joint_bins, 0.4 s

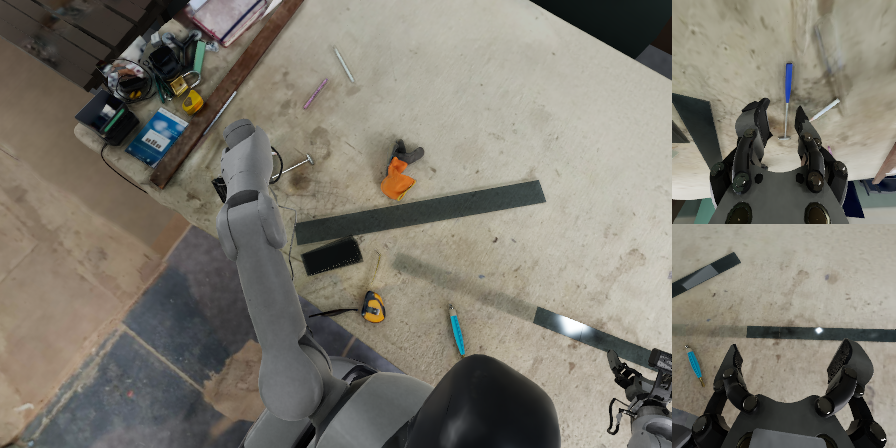R joints -79 -51 110 -124 -39 -3 78, 458 -347 241, 77 21 -61, 25 -97 -1, 121. L joints 148 39 -80 -54 161 46 21, 352 665 72, 1 3 -100, 41 91 3, 32. Camera 64 201 1413, 22 15 -96, 57 -82 0

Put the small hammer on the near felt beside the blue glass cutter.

128 128 128 128 128 128 128 255 140 129 129 143 131 138 115 67
